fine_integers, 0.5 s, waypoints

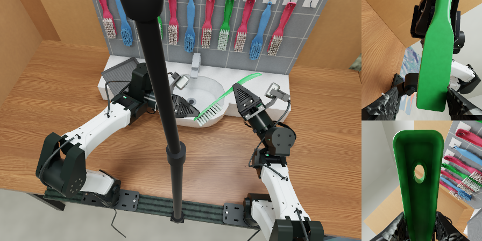R 269 -128 386, 64 65 41, 61 -11 -78, 26. L 215 -19 313, -19 -98 -9, -56 4 83, 56. Camera -210 -34 981, 51 7 -86, 13 -99 0
26884,-12780,38570,-12214,1458,-11584,2574,21502,-1877,31270,15400,-6325,2966,5587

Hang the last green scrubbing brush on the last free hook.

33472,-19394,38086,-15446,1594,-14818,2068,23106,8677,31435,18834,-5393,8453,5608
